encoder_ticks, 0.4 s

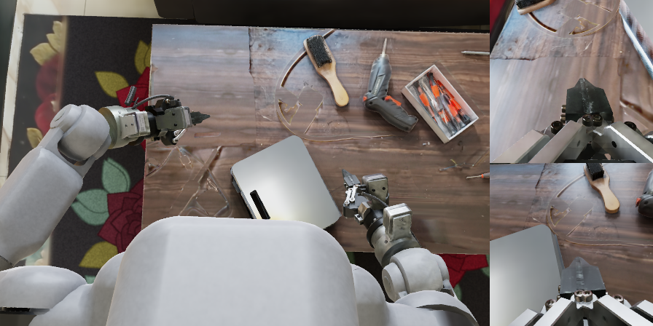R joints -110 60 27 118 23 -16 -3, 279 -192 137, 67 32 -67, 34 -94 -11, 0. L joints 64 -50 -3 -97 5 3 43, 380 94 122, 31 -69 -66, -95 -23 -22, 0. Camera 82 -4 1353, 16 1 -99, 6 -100 0
799,2729,2356,3389,2308,1862,2016,0,2776,1479,2012,946,2108,2078,2540,0

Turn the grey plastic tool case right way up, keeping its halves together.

708,2691,2362,3373,2309,1917,1961,0,2544,1403,2176,1091,2209,1908,2750,0
